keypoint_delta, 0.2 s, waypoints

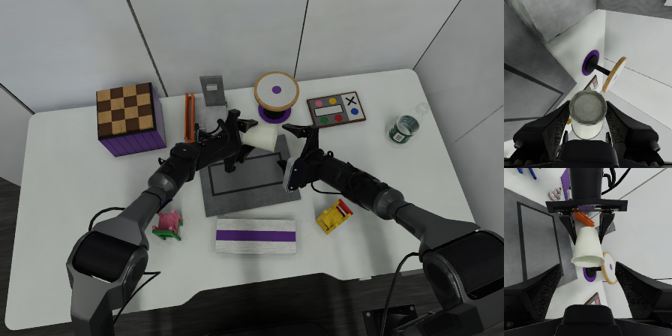R 81 726 344, -63 43 64, 10 -78 62, 92. L -3 750 386, 64 52 56, 9 -78 62, 58. Camera 860, 0 93 37, 100 0 0

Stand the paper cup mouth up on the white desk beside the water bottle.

R495500501499498499497497498 L500500500500503497501496503
